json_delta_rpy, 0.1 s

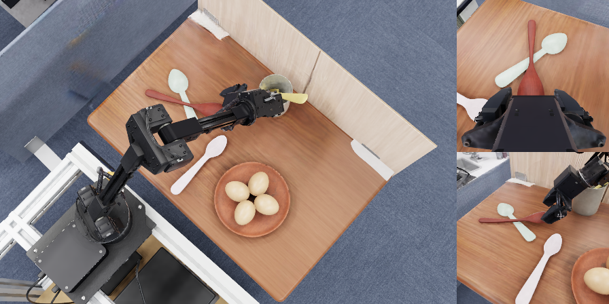R 320 -14 44, -26 59 -77, 91 41 1, 50. Camera 51 -298 1210, 17 18 -97, 67 -74 -2

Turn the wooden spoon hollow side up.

{"arm": {"position": {"x": -0.3, "y": 1.3, "z": -3.6}, "grip": 1.00}}
